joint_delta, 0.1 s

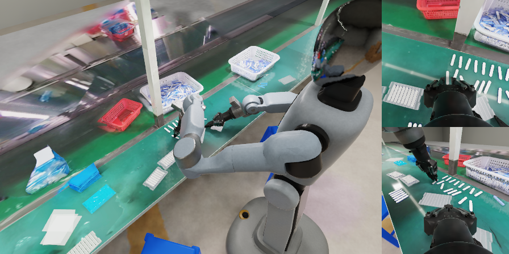R joints -48 48 -8 103 39 -30 -1, 522 -88 19, 64 50 -59, 61 -79 0, 0. L joints -7 -67 52 -76 -131 22 -72, 615 68 20, 37 5 -93, 14 -99 0, 21. Camera -13 731 1016, 43 -55 -72, -79 -61 0

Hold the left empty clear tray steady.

R501500494495500506501500 L499499504505500497505499
